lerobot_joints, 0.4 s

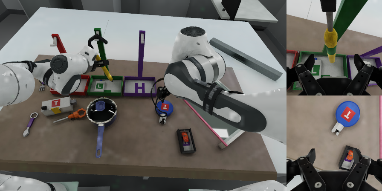R joints 20 -15 12 -122 2 108 8, 403 -140 271, 0 1 -100, 41 -91 -1, 76. L joints -8 0 -6 -135 20 185 -42, 650 245 216, 72 -18 -67, 4 -96 29, 88. Camera 5 0 851, 57 -2 -82, 4 -100 5
{"right_j1.pos": 20.2, "right_j2.pos": -14.9, "right_j3.pos": 11.5, "right_j4.pos": -121.7, "right_j5.pos": 2.3, "right_j6.pos": 107.8, "right_j7.pos": 7.5, "right_grip.pos": 87, "left_j1.pos": -8.1, "left_j2.pos": 0.5, "left_j3.pos": -6.2, "left_j4.pos": -135.1, "left_j5.pos": 20.5, "left_j6.pos": 185.4, "left_j7.pos": -41.8, "left_grip.pos": 100}

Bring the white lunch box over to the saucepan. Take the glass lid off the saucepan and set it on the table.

{"right_j1.pos": 20.2, "right_j2.pos": -14.9, "right_j3.pos": 11.5, "right_j4.pos": -121.7, "right_j5.pos": 2.3, "right_j6.pos": 107.8, "right_j7.pos": 7.5, "right_grip.pos": 87, "left_j1.pos": -22.8, "left_j2.pos": -12.5, "left_j3.pos": 7.9, "left_j4.pos": -147.2, "left_j5.pos": 12.7, "left_j6.pos": 182.2, "left_j7.pos": -39.0, "left_grip.pos": 100}
